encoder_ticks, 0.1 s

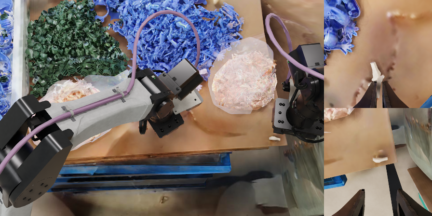R joints 8 85 56 -61 0 18, 237 -275 94, -1 0 -100, -18 -98 0, 33. L joints -49 118 82 -45 -5 10, 282 3 41, 17 -7 -98, -84 -53 -10, 6. Camera -3 1 854, 36 0 -93, 1 -100 0
2142,3020,2685,1352,2048,2258,33,1485,3386,2981,1538,1996,2157,6

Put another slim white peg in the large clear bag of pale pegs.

2179,3031,2697,1352,2048,2323,32,1519,3306,2936,1543,1982,2247,0
